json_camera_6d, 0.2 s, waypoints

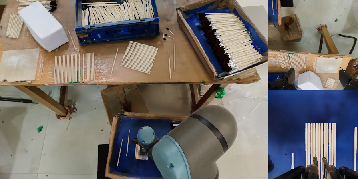R 54 311 1096, 0 38 93, -99 -11 4, 12. L -418 54 519, -6 -11 99, -99 10 -5, 88. Camera 1177, 0 -38 -92
{"right": {"position": [0.054, 0.311, 1.096], "rotation": [-0.113, 0.921, -0.373, -0.994, -0.105, 0.042], "gripper": 0.012}, "left": {"position": [-0.418, 0.054, 0.519], "rotation": [0.092, 0.989, 0.116, -0.994, 0.098, -0.046], "gripper": 0.088}}

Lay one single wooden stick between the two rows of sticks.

{"right": {"position": [-0.001, 0.305, 1.098], "rotation": [-0.098, 0.925, -0.367, -0.995, -0.090, 0.040], "gripper": 0.012}, "left": {"position": [-0.418, 0.054, 0.519], "rotation": [0.092, 0.989, 0.116, -0.994, 0.098, -0.046], "gripper": 0.088}}
